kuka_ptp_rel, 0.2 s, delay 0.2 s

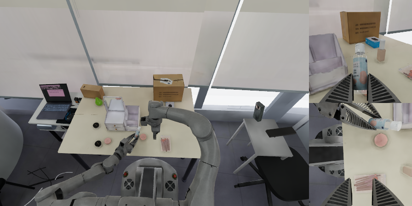R joints 33 -18 -118 -91 60 -60 53, 500 -49 204, 0 0 -100, 100 -4 0, 44. L joints 84 68 41 -127 -54 4 25, 546 105 96, 84 -41 -36, -44 -90 -1, 29. Camera -78 -66 1264, 64 2 -77, 3 -100 0

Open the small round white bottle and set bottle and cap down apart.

R: PTP_REL {A1 0.16, A2 0.11, A3 -0.20, A4 0.05, A5 0.32, A6 0.13, A7 -0.15}
R: GRIP(43.4)
L: PTP_REL {A1 1.96, A2 -6.54, A3 2.57, A4 8.74, A5 9.12, A6 -12.21, A7 -1.40}
L: GRIP(18.3)
